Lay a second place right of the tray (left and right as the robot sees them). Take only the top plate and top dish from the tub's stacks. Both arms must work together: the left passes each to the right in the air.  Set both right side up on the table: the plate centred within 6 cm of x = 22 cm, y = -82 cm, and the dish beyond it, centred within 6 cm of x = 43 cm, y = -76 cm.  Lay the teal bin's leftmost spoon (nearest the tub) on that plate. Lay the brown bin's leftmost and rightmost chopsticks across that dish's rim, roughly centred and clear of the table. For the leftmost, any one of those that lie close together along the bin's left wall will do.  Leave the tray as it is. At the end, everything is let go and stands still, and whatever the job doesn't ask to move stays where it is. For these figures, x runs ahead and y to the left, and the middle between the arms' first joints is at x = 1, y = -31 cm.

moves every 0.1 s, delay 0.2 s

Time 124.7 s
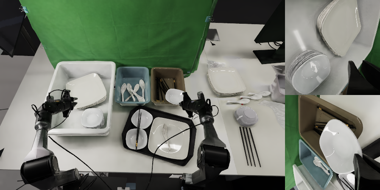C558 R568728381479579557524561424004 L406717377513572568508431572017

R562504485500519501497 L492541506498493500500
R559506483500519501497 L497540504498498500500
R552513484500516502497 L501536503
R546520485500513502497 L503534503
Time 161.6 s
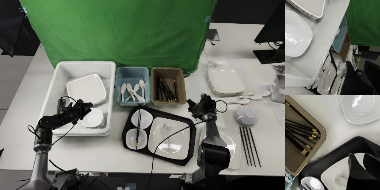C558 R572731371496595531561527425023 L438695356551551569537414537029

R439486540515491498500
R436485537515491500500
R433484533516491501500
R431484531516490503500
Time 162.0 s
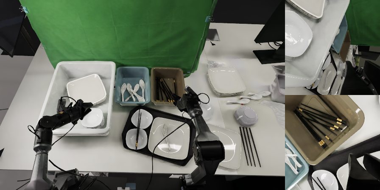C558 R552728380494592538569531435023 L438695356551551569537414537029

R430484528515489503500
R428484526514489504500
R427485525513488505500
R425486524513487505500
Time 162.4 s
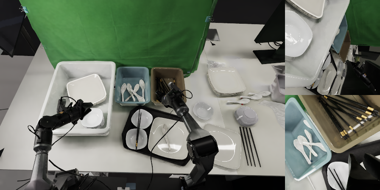C558 R529726385488589545576538447023 L438695356551551569537414537029

R425489525512486505500
R424490525512485505500
R427497531511483505500
R429503536510481504500
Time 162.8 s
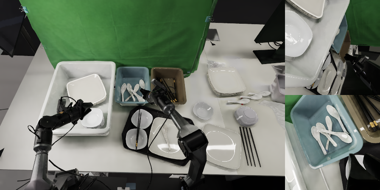C558 R505724390478585548581543461023 L438695356551551569537414537029

R436514543509479503500
R443523546508477502500
R456525540507478501500
R466522533507481502500
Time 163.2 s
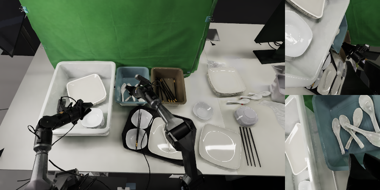C558 R485730402466582545587545483023 L438695356551551569537414537029

R481510523507489502500
R490499517507496503500
R495492513506500503500
R496490513506501504500
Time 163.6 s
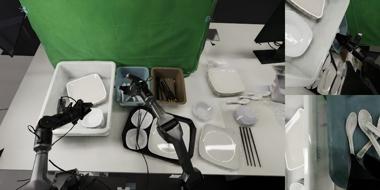C558 R477738407460583539589545498023 L438695356551551569537414537029

R497492512506501503500
R497494512506501503500
R497494512506501503500
R498495509505500503500
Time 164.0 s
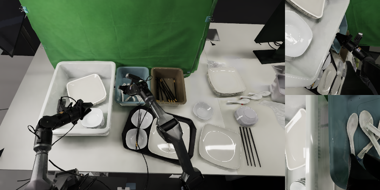C558 R477737407459582540589545498023 L438695356551551569537414537029

R499497506503500502500
R500499503
hold
hold
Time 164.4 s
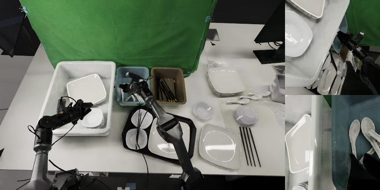C558 R476736410457579544588548500023 L438695356551551569537414537029

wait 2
R499511499499498500500
R497521500499497499500
R496531501499495499500
R495538501499494499500
R494537502499494500500
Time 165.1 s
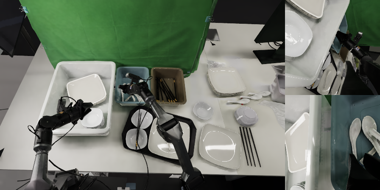C558 R475740410456579542588548503023 L438695356551551569537414537029

R494534502499495500500
R496521502500497500500
R495515503500498500500
R494513505500498500500
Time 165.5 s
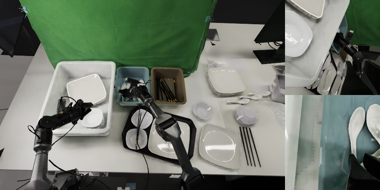C558 R474752410454580538588547507023 L438695356551551569537414537029

R495508504
R495508503
R495507503
R495505502
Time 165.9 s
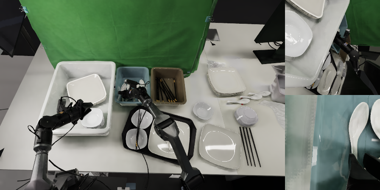C558 R472756412453580538588547508023 L438695356551551569537414537029

R495505501
R495505500
R495505500
R495506500
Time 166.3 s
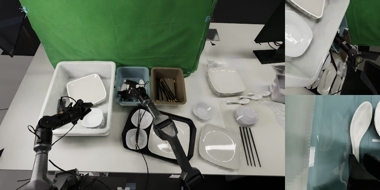C558 R471759414452579538587548509023 L438695356551551569537414537029

R495507499
R496507498
R497505497
R498504496
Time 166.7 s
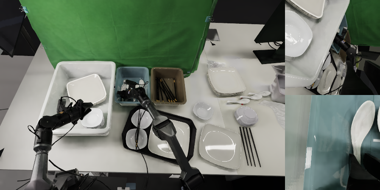C558 R470760415452579538587549508023 L438695356551551569537414537029

R499504496
R498504496
R498504496
R499504496
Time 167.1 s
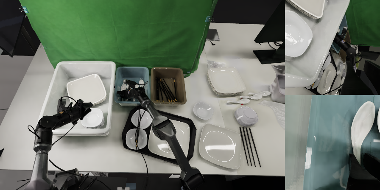C558 R470760415452579538587549508023 L438695356551551569537414537029

R500504497
R500504497
R500504497
R500504497
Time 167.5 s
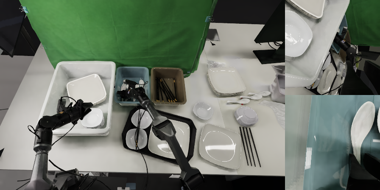C558 R470760415453579538587548508023 L438695356551551569537414537029

R500503497
R500503498
R500503498
R500503498
R500503498
R500503498
R500503499
R500502499
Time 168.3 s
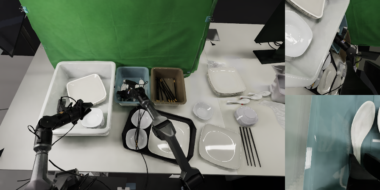C558 R470760415453580538587548508023 L438695356551551569537414537029

R500502499
R500502500
hold
R500501500500500500477
R500501500500500501477
R501501501500500500487
R502502501500500500487
